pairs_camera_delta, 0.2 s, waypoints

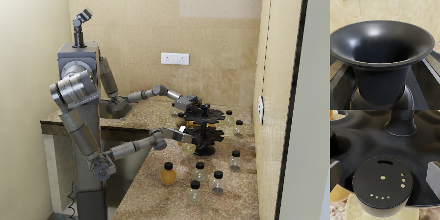R 131 150 1975, 61 14 78, 74 24 -62, 66. L 221 2 1989, 74 38 -56, -67 26 -70, 38. Camera 933, 0 -94 -34

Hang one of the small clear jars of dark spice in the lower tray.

R: position x=+0 y=-3 z=-2 rotation rx=-0.1 ry=+0.0 rz=+0.1 | L: position x=-1 y=+2 z=-1 rotation rx=+0.0 ry=+0.0 rz=+1.0 grip=-3
